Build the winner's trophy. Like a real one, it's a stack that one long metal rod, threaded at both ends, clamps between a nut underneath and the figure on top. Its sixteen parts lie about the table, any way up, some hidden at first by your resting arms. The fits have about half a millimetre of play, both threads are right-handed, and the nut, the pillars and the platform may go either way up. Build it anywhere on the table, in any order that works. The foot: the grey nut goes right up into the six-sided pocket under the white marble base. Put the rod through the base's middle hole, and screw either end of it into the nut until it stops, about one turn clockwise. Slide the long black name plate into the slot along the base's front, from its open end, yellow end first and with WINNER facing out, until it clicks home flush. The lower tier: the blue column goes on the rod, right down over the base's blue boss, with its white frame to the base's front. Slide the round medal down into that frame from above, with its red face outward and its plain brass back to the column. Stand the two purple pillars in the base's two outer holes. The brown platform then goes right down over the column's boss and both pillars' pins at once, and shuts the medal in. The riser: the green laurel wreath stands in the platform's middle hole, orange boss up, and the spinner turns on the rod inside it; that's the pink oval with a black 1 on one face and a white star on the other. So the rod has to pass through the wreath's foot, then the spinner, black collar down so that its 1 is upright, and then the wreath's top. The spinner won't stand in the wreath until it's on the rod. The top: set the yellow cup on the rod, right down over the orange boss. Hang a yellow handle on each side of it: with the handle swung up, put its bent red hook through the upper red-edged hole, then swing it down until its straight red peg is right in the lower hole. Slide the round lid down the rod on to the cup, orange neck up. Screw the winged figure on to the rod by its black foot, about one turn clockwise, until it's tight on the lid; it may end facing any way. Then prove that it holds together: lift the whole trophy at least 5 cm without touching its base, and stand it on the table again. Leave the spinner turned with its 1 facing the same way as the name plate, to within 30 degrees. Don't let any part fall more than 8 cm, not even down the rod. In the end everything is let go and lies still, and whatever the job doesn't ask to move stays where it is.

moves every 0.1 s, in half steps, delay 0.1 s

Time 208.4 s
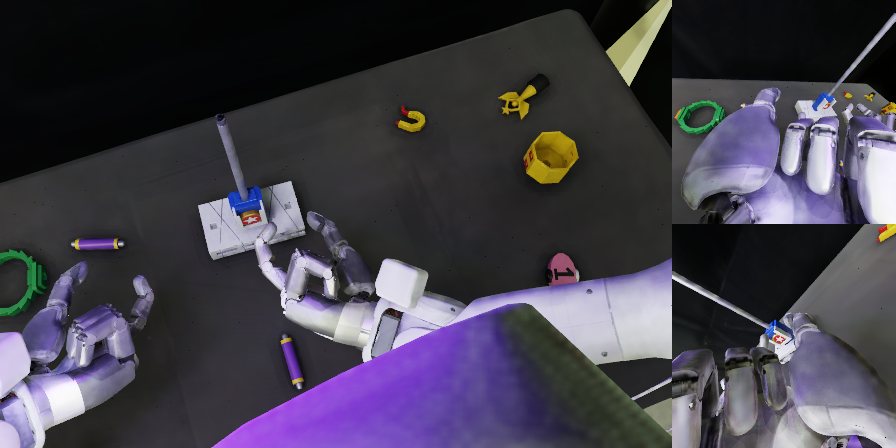C568 R492671321466498594593515534039e595627284 L437662301512500599584553490051e410612181

R508502501
hold
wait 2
L498502505504504506500
L493504510508508512500
L491504516512512521500
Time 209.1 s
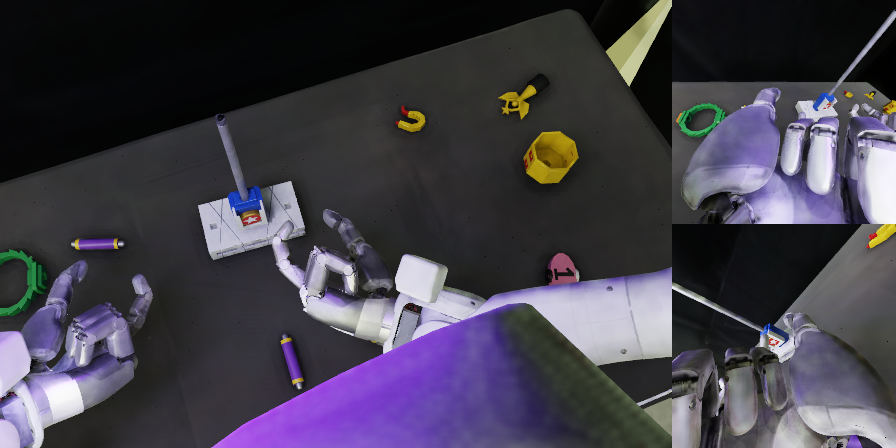C568 R492671321466498594593515534039e598626283 L436662303516497599580559489051e410613183

L489506519514516526500
L488506521514518528500
L486506520515520529500
L486506520515520529495
L488506521514518528495
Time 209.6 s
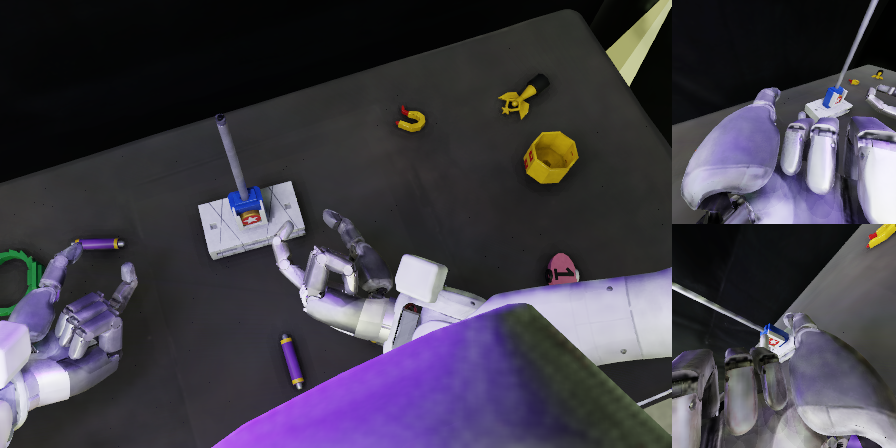C568 R492671321466498594593515534039e598626283 L433664307533491594561578486050e410614188

L487504523514518528500
L487504523515518529500e494488532
L488506521516518527500e493484534
L484504521515518529500
L488506521515518529500
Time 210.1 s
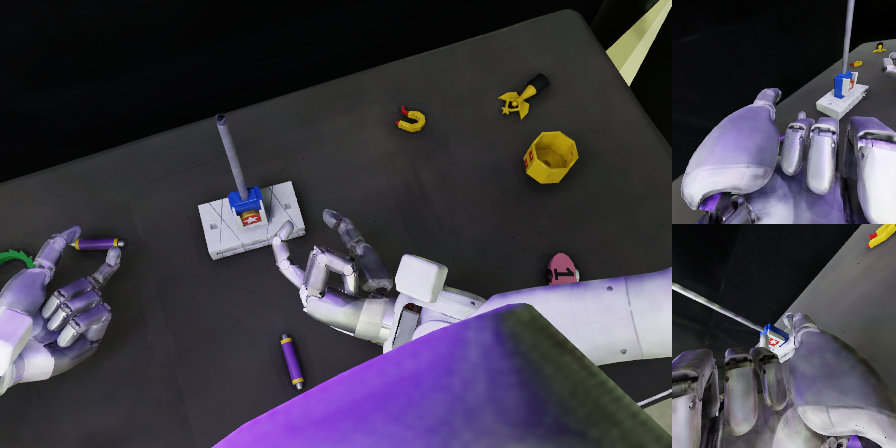C568 R492671321466498594593515534039e598626283 L429666313553490585532594491048e410613197

L488504521515518529500
L488506521514520528495
L488506521514520528495e500484538
L488506521515518529500e499480537
L485502524515518529500
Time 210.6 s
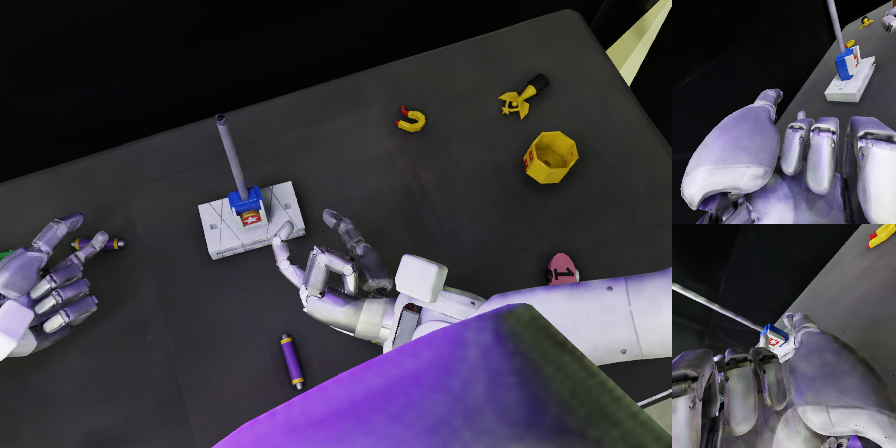C568 R492671321466498594593515534039e598626283 L426668318567495574508600500043e411612204

L488504521514518528500
L488506521515518529500
L488506521516518527495
L490506522516520527495e508486541
L488506521515520529500e508482541
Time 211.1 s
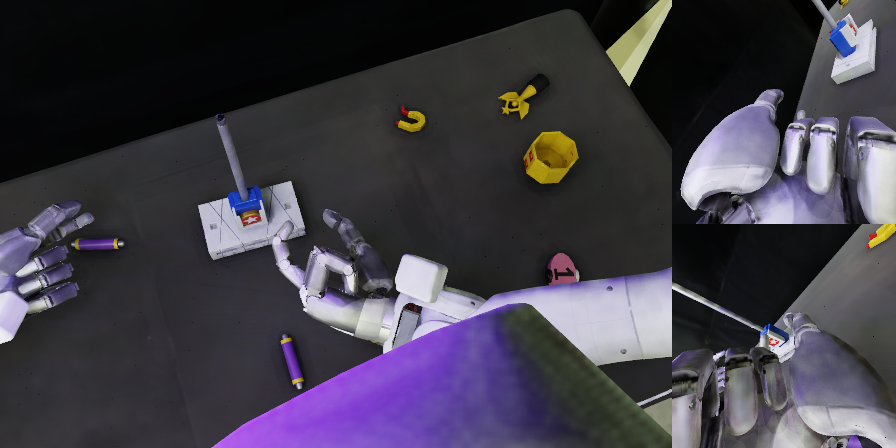C568 R492671321466498594593515534039e598626283 L422670324580507560480597516037e413610214

L488502521513520530500
L492506512512520527500
L494508508512522527500
L496510505510524526500
L499506502510524526500
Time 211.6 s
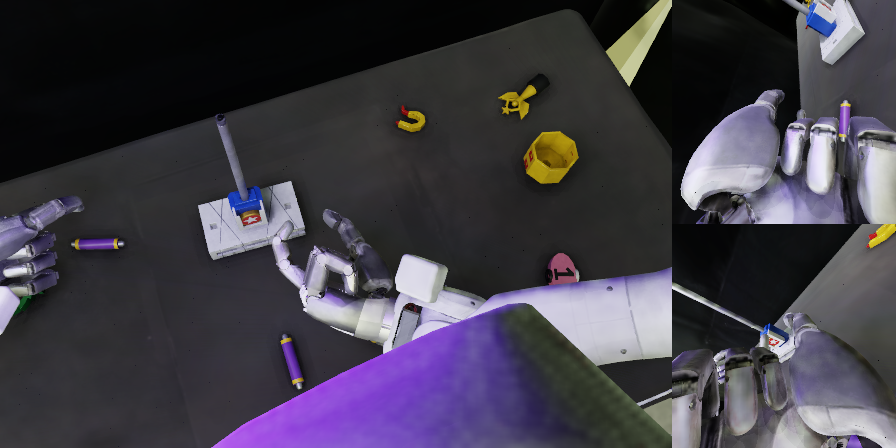C568 R492671321466498594593515534039e598626283 L420671327586521546462587531037e416608221

L498508499510524526495
L498508499508524526495
L498508499508524526500
L498508499508524526500
L498508499507526527500
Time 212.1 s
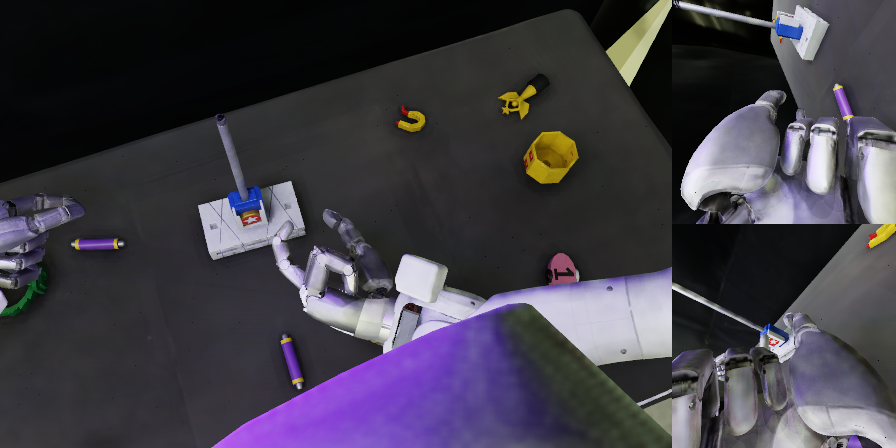C568 R492671321466498594593515534039e598626283 L419674326587540528451573547032e418607227

L498508499507526527500
L498508499508524526500
L498508499508524526500
L498508499510524526500
L498508499510524526500
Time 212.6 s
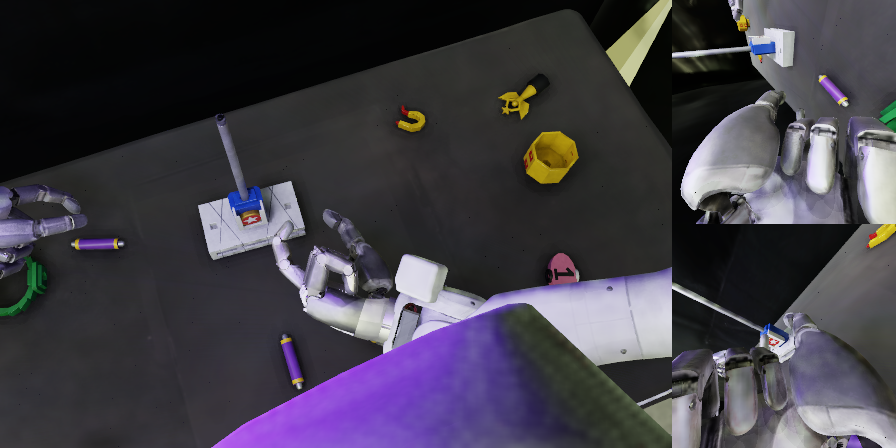C568 R492671321466498594593515534039e598626283 L418676325578562511447554566032e420605231

L498508499508526526500
L498508499507526527500
L498508499507524527500
L498508499508524526500
L498508499508524526500
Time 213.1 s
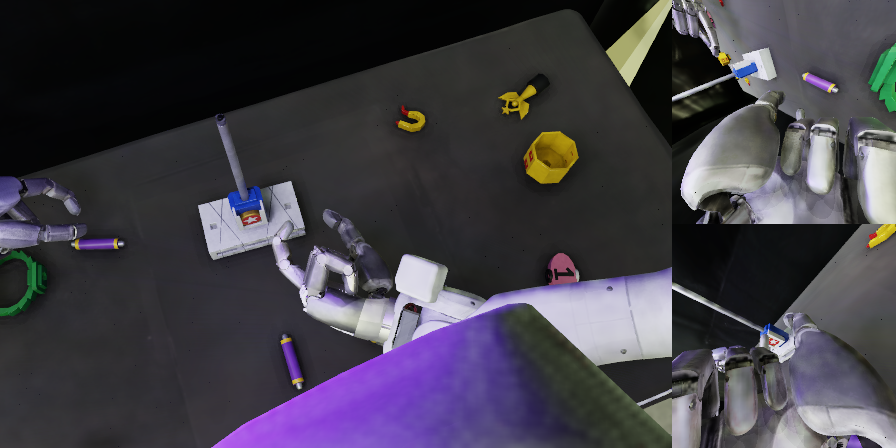C568 R492671321466498594593515534039e598626283 L417679325563578501452537580032e421602233

L498508499510524526500
L496508498510526526500
L497510497508526526500
L501504498504514515500
L500504500504512515500
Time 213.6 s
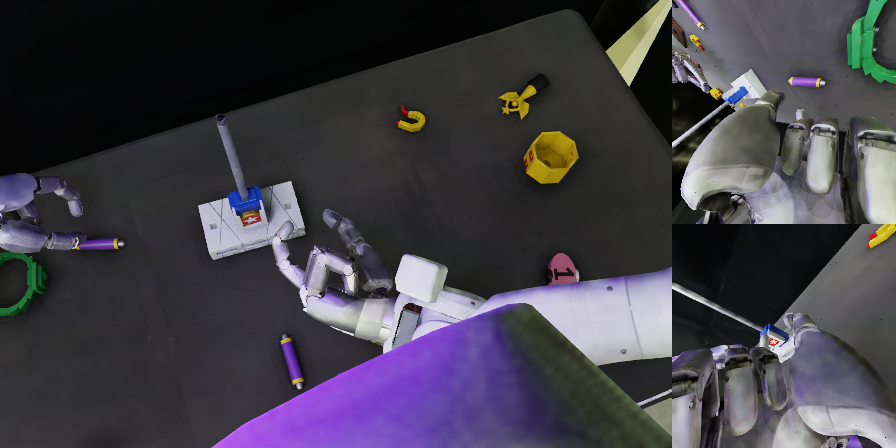C568 R492671321466498594593515534039e598626283 L417681324544590496464522590032e421599234

L496506498506518520500
L498504499504514515500
L498504499505514513500
L498508499505516518500
L498506499505516518500
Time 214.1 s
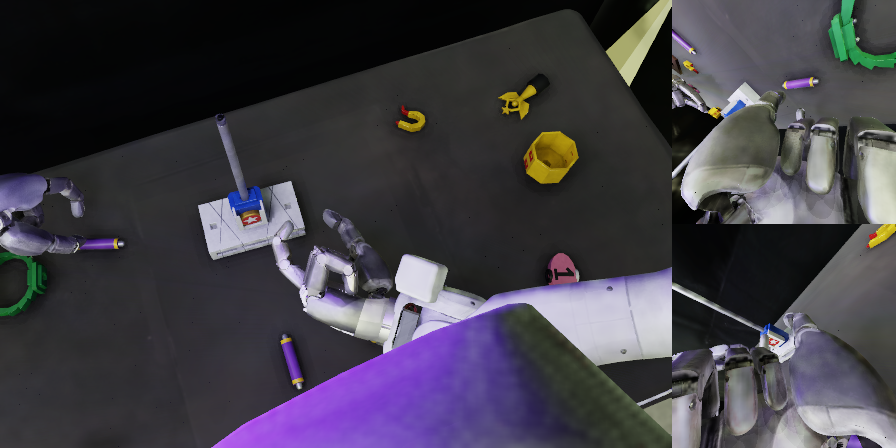C568 R492671321466498594593515534039e598626283 L416682324528596495474512596032e420597234

L498506499505516518500
L498506499505518518500
L498506499505516518500
L499506497505516518500
L496506498507516519500
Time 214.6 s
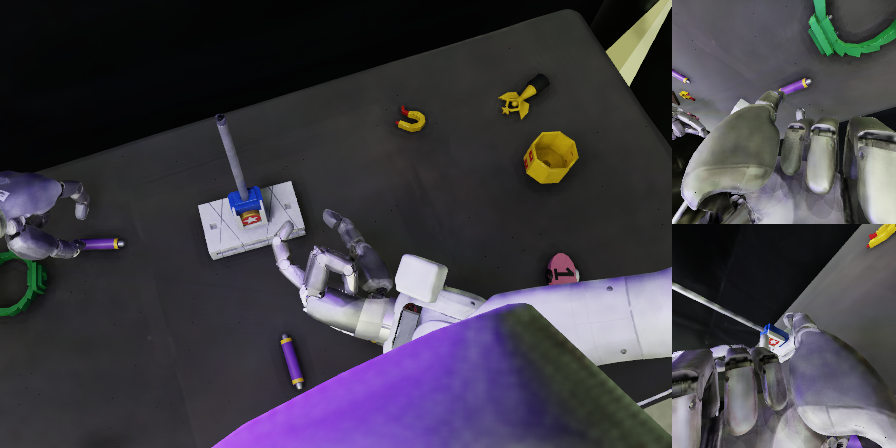C568 R492671321466498594593515534039e598626283 L416684324511599497488504599032e420595234

L498504499505516518500
L498504499505512513500
L498504499504510511500
L498502499501506507500
hold
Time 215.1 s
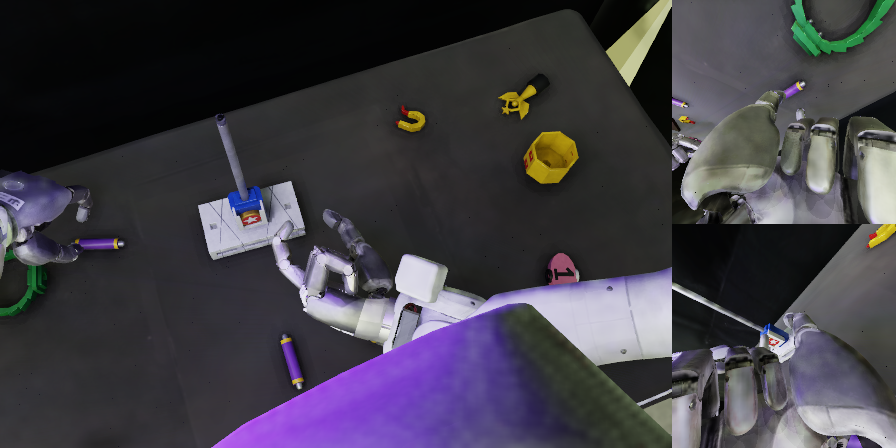C568 R492671321466498594593515534039e598626283 L415685323500600500498500600032e420594234

hold
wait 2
L500508500
L501514498
L501516498
L500510500
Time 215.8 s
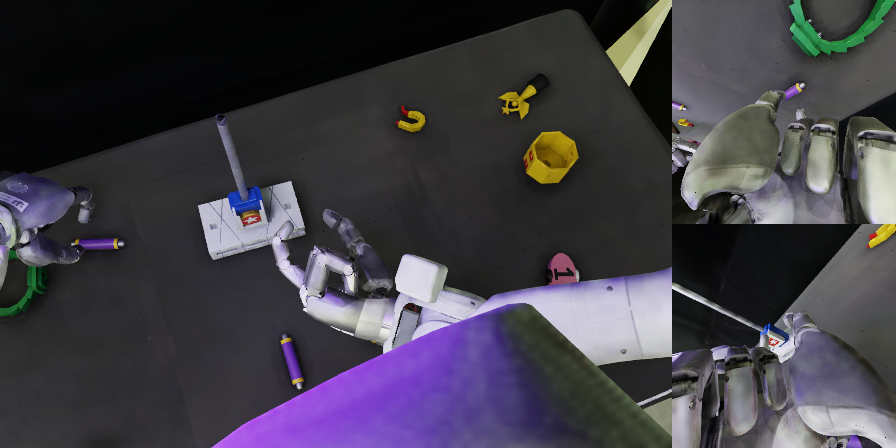C568 R492671321466498594593515534039e598626283 L415687323499600500498500600032e420594235

L503508499
L501510498
L500512500
L501510498
L503508499
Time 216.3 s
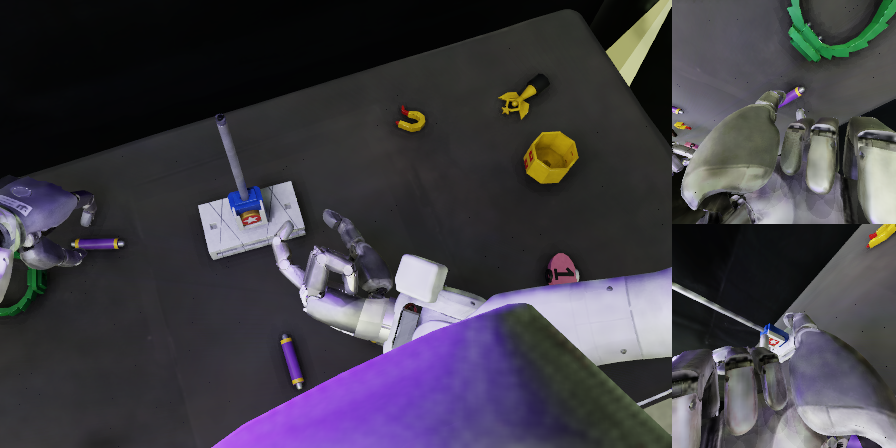C568 R492671321466498594593515534039e598626283 L415690323499600500498500600032e421596236

L500508500
L500508500
L503508499
L503508499
L500508500
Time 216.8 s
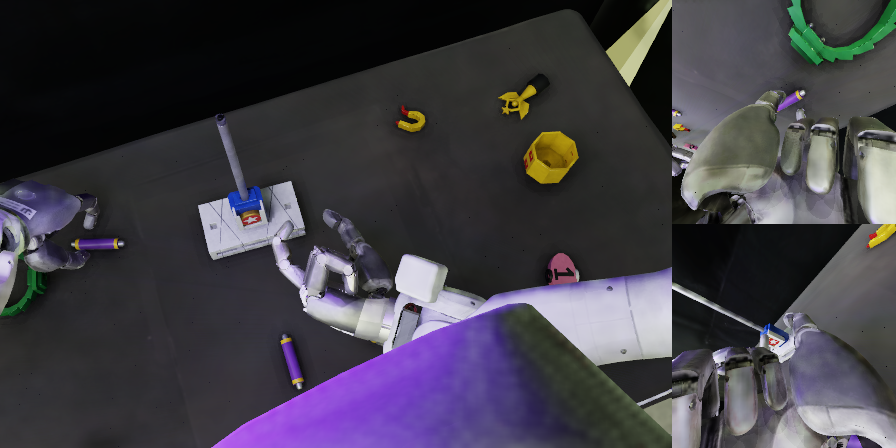C568 R492671321466498594593515534039e598626283 L415691323499600500499500600032e422598236

L500508500
L502506501
L500506500
L500506500
L503508499
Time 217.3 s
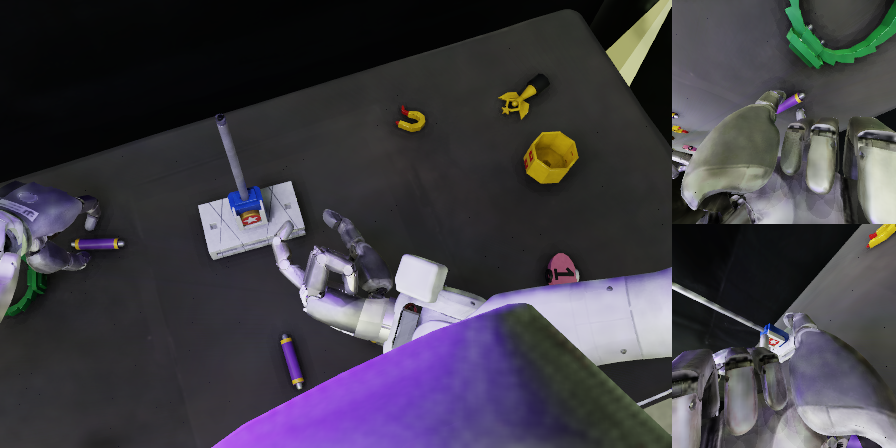C568 R492671321466498594593515534039e598626283 L415693323499600500498500600032e423599236

L503508499
L500504500501500498488
L500500500501500498488
hold
hold
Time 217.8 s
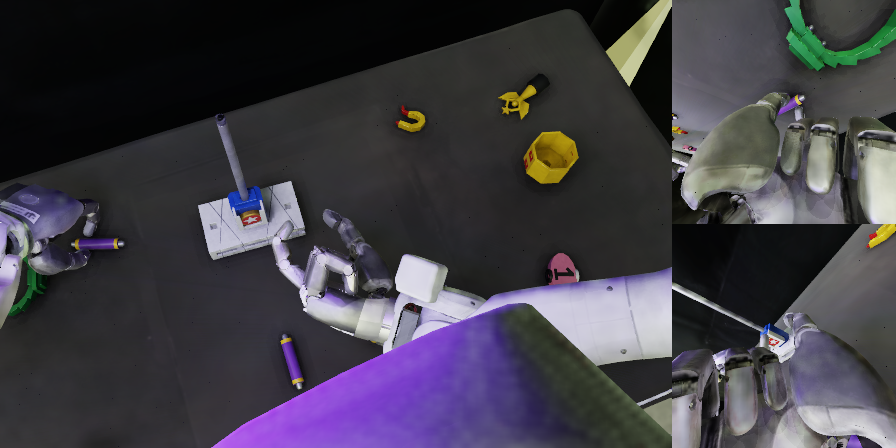C568 R492671321466498594593515534039e598626283 L415694323500600501499499600019e423600237

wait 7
L500502500
hold
hold
L500502500
hold
L500502500
L500502500
L500504500
hold
hold
L500502500
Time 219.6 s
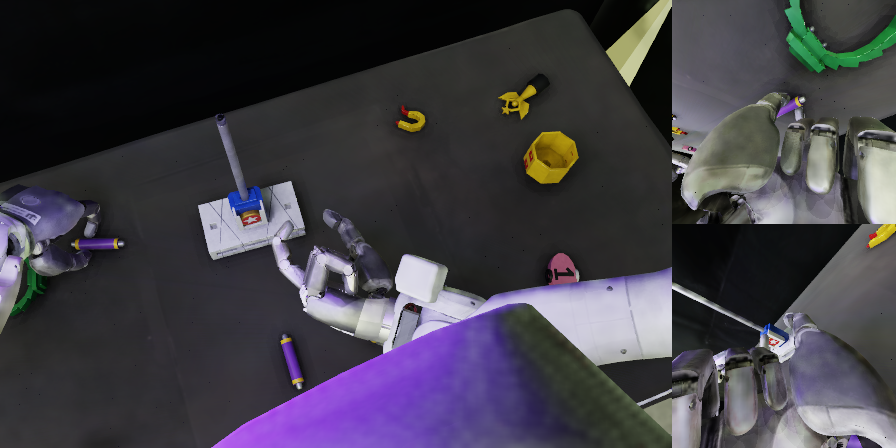C568 R492671321466498594593515534039e598626283 L415695323500600501498499600019e424601237

hold
L500502500
L500502500
L500502500500500500481
L500500500500500500481
L500500500500500500490
L500500500500500500490
L500500500500500500490
R498500499e498500499
R494496495505496498500e497498503
R485490489511490496500e495494506
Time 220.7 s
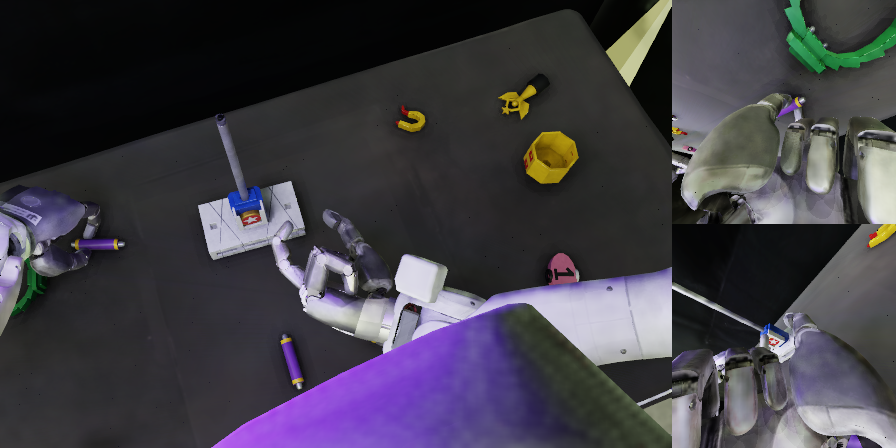C568 R491670321464496593592514536039e598625284 L415695323500600501499499600012e424601237

R479484484516486494500e492490512
R472482479521480492500e491486516
R469480473525476487500e490482517
R468480468531474485500e489478519
R468480464535470485500e486474522
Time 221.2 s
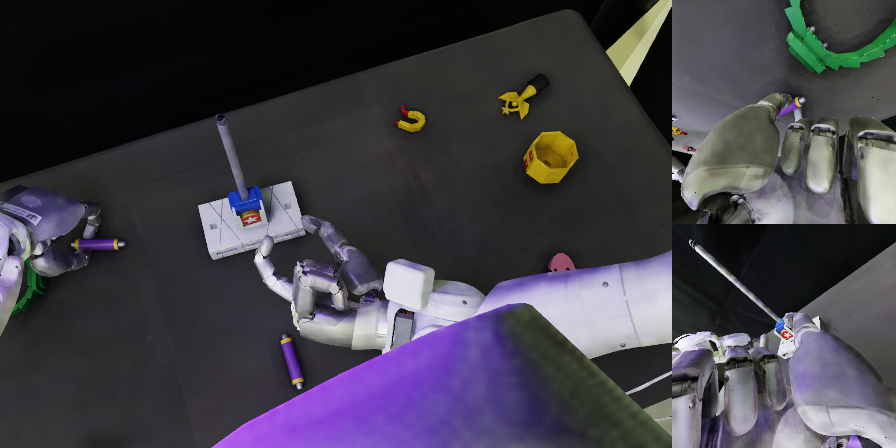C568 R485666314447482583584497554039e596621288 L415695323500600501499499600012e424601237

R470484460539468482500e485470524
R473488457544466480500e485466524
R479492455547466479500e485464524
R487496457551466479500e485460524
R494504460555464477500e485454524
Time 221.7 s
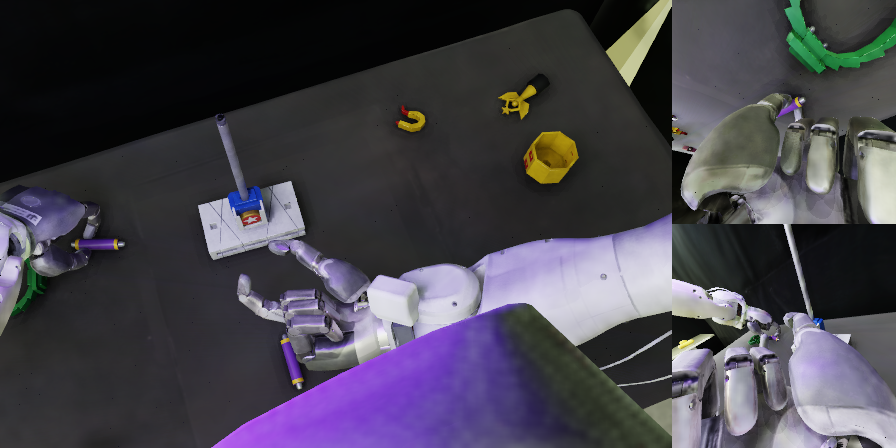C568 R479664302418465545557452567039e591611294 L415695323500600501499499600012e424601237

R502510466557464476500e486452522
R511514472561464477500e486450520
R520518480561464477500e485448518
R528522491564466476500e486444516
R535524501565466477500e488442512
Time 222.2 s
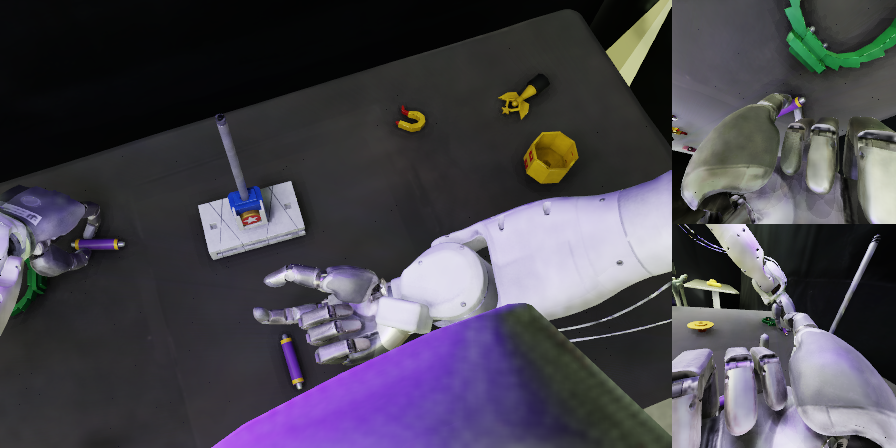C568 R483668296404472500525413543039e588599299 L415695323500600501499499600012e424601237

R542522510565466479500e491442511
R547520522565468479500e492442507
R553518528564468481500e494442504
R557514535561468482500e495442502
R559510540558468483500e496444500
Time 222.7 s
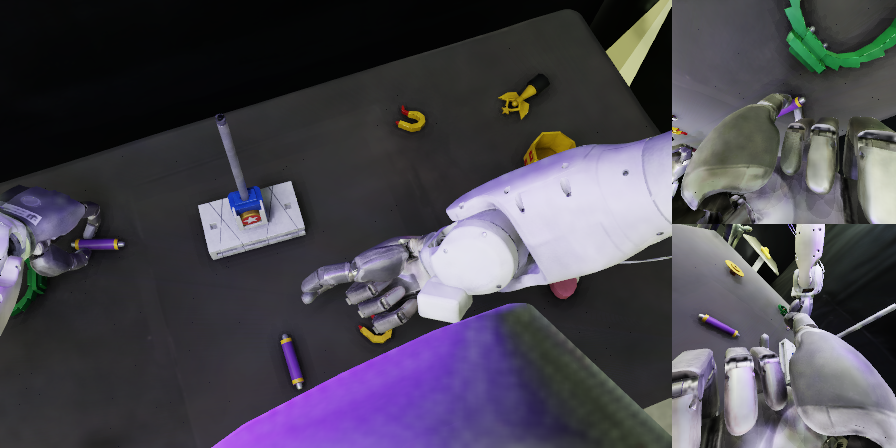C568 R497673302408503462501401489039e586584300 L415695323500600501499499600012e424601237

R559504544556468484500e497446497
R560498547551470484500e498448495
R558494546547472484500e499450493
R556492545543474487500e500454491
R553490542538476489500e500460491
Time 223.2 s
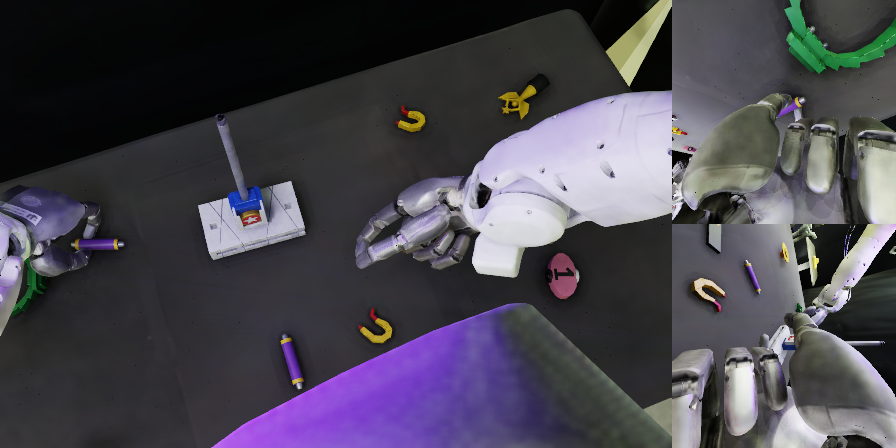C568 R513673314424538447497417445039e586570299 L415695323500600501499499600012e424601237

R549488538534478489500e500464491
R543486535529480489500e502468490
R536488527524484491500e501474492
R529490522519486493500e501480494
R521492516513490495500e500486496
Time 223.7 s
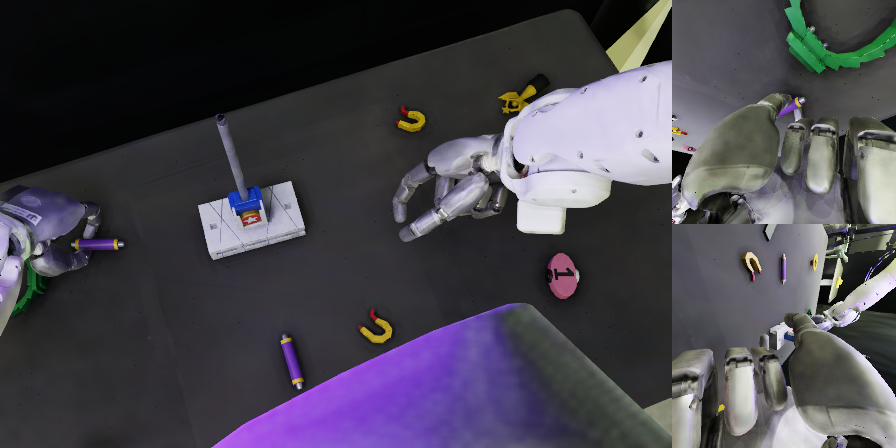C568 R524670322438558448501434425039e586563297 L415695323500600501499499600012e424601237

R511494509508494497500e499492497
R504498502e501496498
hold
hold
hold
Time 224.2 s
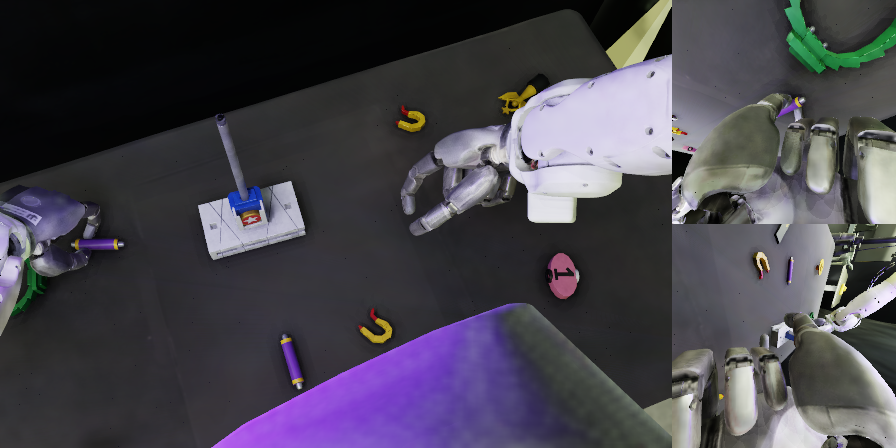C568 R525670323440560448502436424039e586561296 L415695323500600501499499600012e423600237

hold
L507480499496496494491
L517458497492494488491
L527458495490490478491
L536468492486486472491
L535480492487488476491
L527486495491492481491
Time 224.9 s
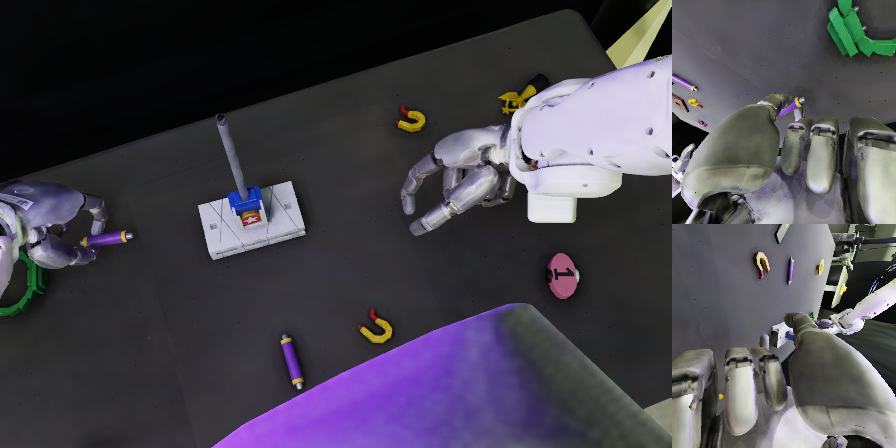C568 R525670323440560448502436424039e586561296 L424686321521597491490511599012e421597235

L525490494491492481491
L518494495493494486491
L518492495492494488491
L522490495491492485491
L525490494490490482491
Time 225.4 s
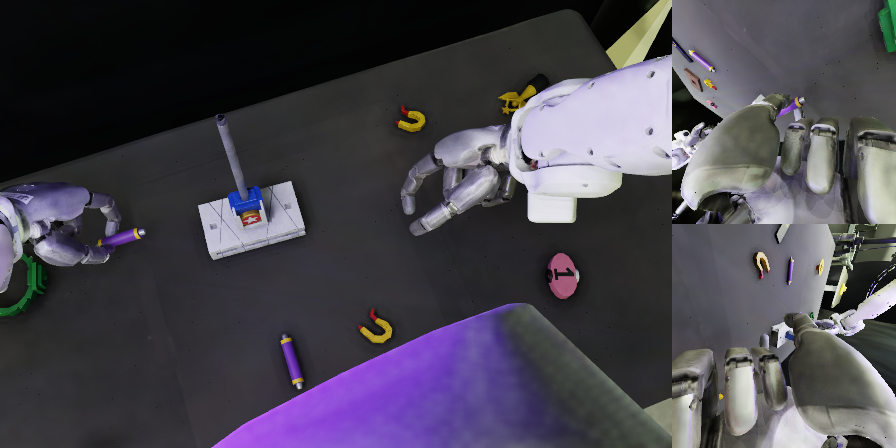C568 R525670323440560448502436424039e586561296 L429684320534593486486520597012e421597235

L517494497493494486491
L517494497495494487491
L525490494492492483491
L525490494490490482491
L517494497492494488491
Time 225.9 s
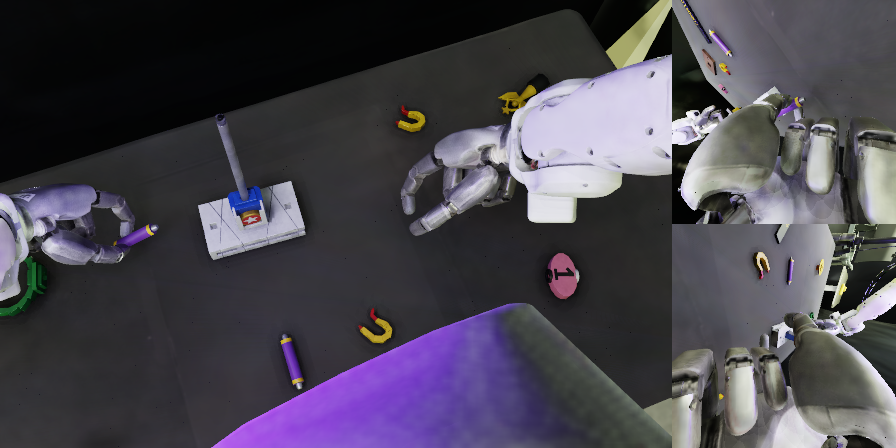C568 R525670323440560448502436424039e586561296 L435681319550585483482530594012e421598234

L516494494492494488491
L523492493492492483491
L525492494491492481491
L517494497493494486491
L517492497492494488491
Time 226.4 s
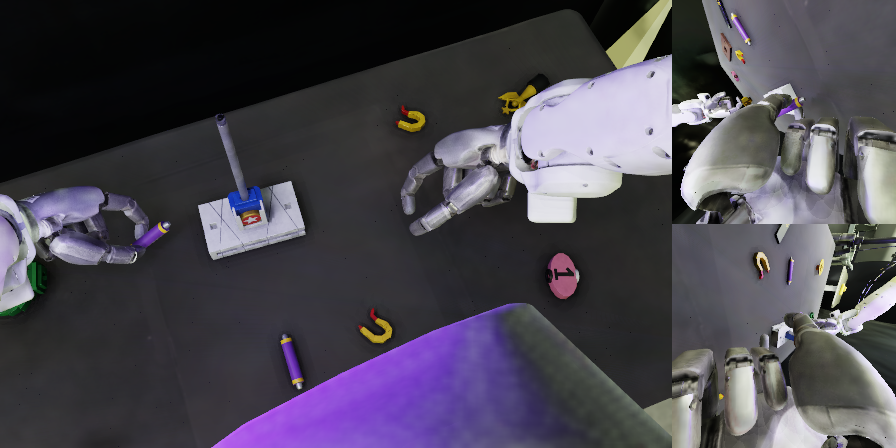C568 R525670323440560448502436424039e586561296 L440679318562576481481539590012e420599234

L522490495491492485491
L525492494490490482491
L518494495493494486491e496514489
L518494495493494486491
L523494493491492485491
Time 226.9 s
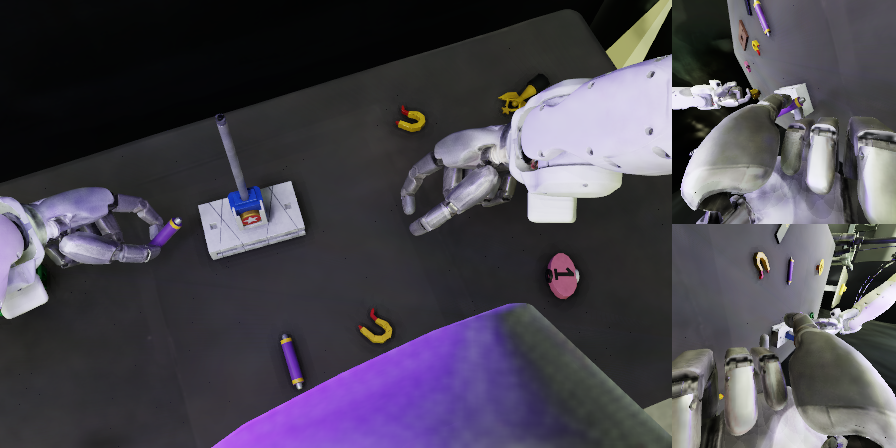C568 R525670323440560448502436424039e586561296 L446677317574565480481548585012e420601232

L525492494490492482491
L516492494493494486491
L518494495492494488491
L522492495491492485491
L525490494490490482491
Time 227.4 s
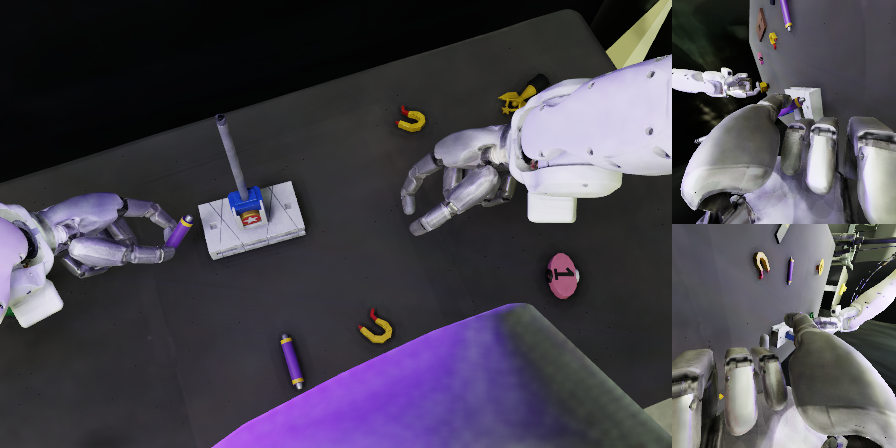C568 R525670323440560448502436424039e586561296 L451675315583553481482556581012e419603231

L516494494493494486491
L518494495493494486491
L524490496492492483491
L525490494490492482491
L516494494492494488491
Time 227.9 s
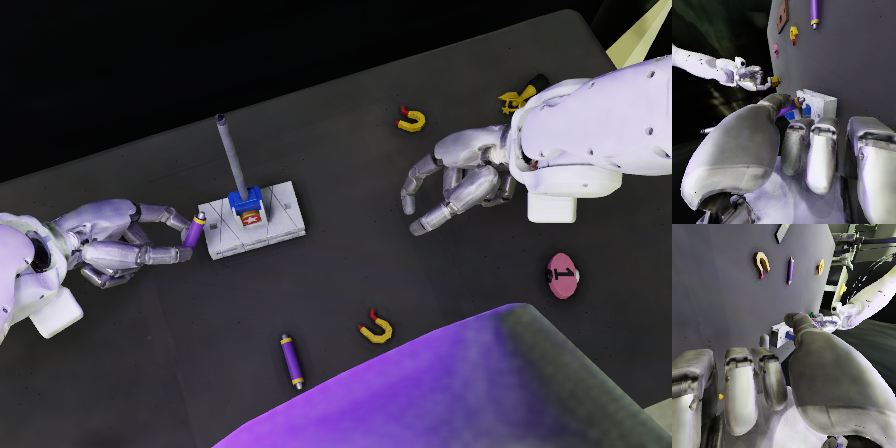C568 R525670323440560448502436424039e586561296 L457672314591538484486565575012e418604229

L518494495492494488491
L522492495492492483491
L525492494490492482491
L518494495492494488491
L518494495493494486491
